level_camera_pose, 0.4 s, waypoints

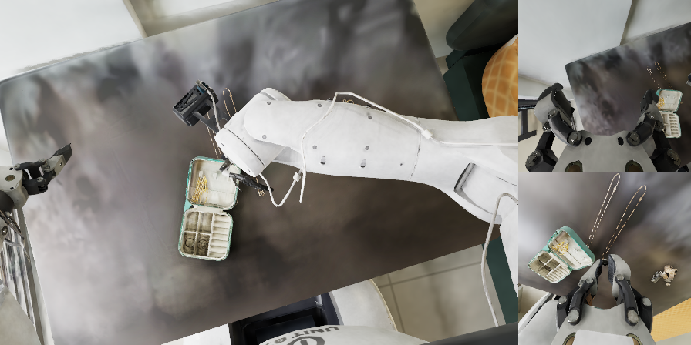R -35 834 189, -16 97 16, 68 -1 74, 11. L -356 699 159, 7 57 82, 100 -2 -7, 120. Camera 931, 0 99 16, 100 0 0
R491708297484597516568499574011 L411675290507557582600498493120

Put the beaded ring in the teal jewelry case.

R473709272485598514566500575000
